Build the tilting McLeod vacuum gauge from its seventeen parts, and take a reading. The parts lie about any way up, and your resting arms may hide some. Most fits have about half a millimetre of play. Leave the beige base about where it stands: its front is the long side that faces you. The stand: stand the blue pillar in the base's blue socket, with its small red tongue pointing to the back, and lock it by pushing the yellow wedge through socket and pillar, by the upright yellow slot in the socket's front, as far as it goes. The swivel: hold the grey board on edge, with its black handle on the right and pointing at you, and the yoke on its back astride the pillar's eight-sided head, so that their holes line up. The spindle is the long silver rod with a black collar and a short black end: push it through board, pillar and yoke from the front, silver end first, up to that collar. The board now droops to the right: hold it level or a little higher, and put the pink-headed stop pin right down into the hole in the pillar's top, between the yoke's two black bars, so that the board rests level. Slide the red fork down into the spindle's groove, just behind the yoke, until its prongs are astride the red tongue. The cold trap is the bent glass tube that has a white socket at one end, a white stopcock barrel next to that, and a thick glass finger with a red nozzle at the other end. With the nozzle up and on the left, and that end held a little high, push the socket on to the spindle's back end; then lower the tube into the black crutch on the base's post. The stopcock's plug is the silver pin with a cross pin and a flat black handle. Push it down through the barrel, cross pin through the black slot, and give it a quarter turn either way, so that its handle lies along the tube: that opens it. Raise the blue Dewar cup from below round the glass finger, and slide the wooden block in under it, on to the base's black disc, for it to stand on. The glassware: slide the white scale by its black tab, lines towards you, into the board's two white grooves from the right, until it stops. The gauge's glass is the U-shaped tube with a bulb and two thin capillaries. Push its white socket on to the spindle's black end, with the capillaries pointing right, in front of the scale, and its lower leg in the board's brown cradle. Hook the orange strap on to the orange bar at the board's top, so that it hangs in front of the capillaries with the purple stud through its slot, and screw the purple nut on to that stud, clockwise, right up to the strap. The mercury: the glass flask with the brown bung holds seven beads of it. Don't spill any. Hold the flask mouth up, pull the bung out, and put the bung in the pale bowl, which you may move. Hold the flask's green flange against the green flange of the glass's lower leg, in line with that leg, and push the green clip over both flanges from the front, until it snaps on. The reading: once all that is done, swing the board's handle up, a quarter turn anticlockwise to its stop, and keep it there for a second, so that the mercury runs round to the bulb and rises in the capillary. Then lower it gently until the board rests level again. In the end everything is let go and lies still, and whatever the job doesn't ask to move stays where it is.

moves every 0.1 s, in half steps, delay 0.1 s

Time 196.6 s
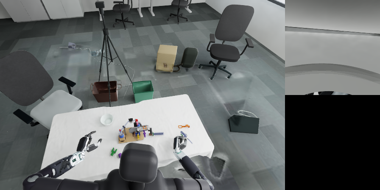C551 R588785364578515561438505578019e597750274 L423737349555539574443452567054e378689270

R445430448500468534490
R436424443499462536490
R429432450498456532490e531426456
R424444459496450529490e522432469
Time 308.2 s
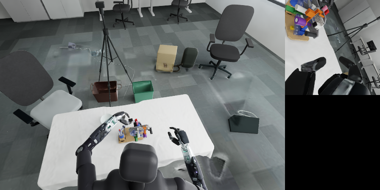C551 R552738360437530572525421555028e591758264 L475748388551585510482499598039e411725315

L437478462517488492500
L423480451525484489500
L405488435531482486500
L394490425534478484500
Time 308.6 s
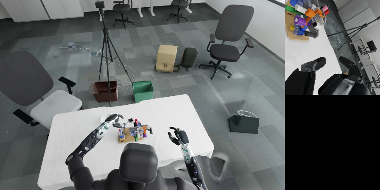C551 R552738360437530572525421555028e591758264 L463742379556578528474485595040e398727302

L385494418536476483500
L384494414536476483500
L387496415534478484500
L391496419532478484500
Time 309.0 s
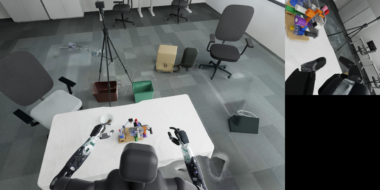C551 R552738360437530572525421555028e591758264 L441738363559558556457463582040e387731274

L404498427529478486500
L417498436525482487500
L453502464513490492500
L482504488
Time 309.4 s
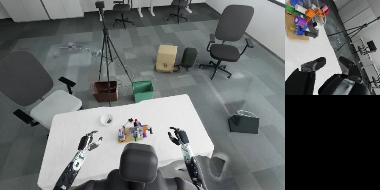C551 R552738360437530572525421555028e591758264 L424737350556539573443453568040e386730251

hold
hold
hold
hold
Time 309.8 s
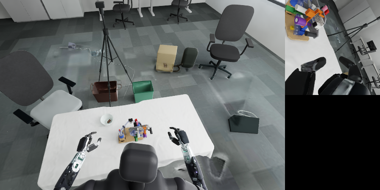C551 R552738360437530572525421555028e591758264 L423737349555538574442453567040e387730249

hold
hold
hold
hold
